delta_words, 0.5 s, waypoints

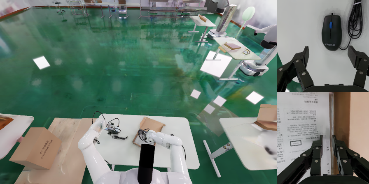R 105 1370 580, -4 92 40, 43 -35 83, 18. L -287 1300 613, 6 95 30, -17 31 -93, 75. Camera 1406, 1 73 68, 100 -1 0

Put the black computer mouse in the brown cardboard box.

R right 1 down 11 tipaway 0 open 1 L right 0 tipaway 0 open 1
